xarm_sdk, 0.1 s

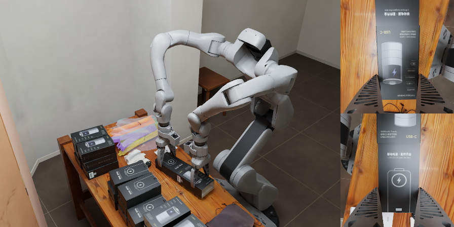R 389 -170 59, -2 8 -100, 98 18 0, 101. L 344 70 78, -2 7 -100, -98 -18 1, 102. Base. Head 0 49. Camera 1180 1017 1353, -47 -68 -56, -83 56 0
right.set_servo_cartesian([388.7, -170.0, 59.4, -180.0, -4.8, 100.6])
right.set_gripper_position(715)
left.set_servo_cartesian([344.2, 70.3, 77.7, 179.6, 4.0, -79.5])
left.set_gripper_position(721)
base.move(0.0, 0.0, 0.0)
head.move(0.0, 49.3)

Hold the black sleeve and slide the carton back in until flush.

right.set_servo_cartesian([385.6, -164.9, 57.3, -179.8, -4.4, 100.1])
right.set_gripper_position(672)
left.set_servo_cartesian([344.7, 70.2, 75.4, 180.0, 3.2, -79.6])
left.set_gripper_position(704)
base.move(-0.2, -0.1, 0.0)
head.move(0.0, 49.2)
